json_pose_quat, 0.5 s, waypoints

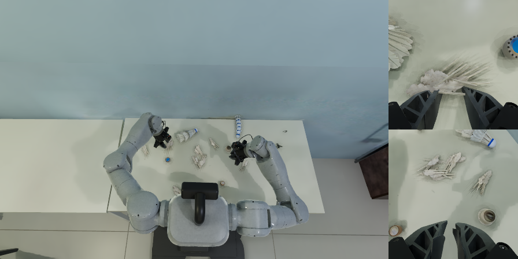R 363 -184 137, 18 45 -88, 93 -37 0, 14. L 463 207 15, -13 -26 -96, -91 42 1, 25. Camera -116 15 1334, 47 1 -88, 4 -100 1
{"right": {"position": [0.363, -0.184, 0.137], "rotation": [0.139, -0.803, -0.542, -0.206], "gripper": 0.014}, "left": {"position": [0.463, 0.207, 0.015], "rotation": [0.125, 0.531, -0.834, 0.075], "gripper": 0.025}}

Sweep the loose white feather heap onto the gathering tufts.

{"left": {"position": [0.449, 0.176, 0.015], "rotation": [0.130, 0.509, -0.848, 0.076]}}
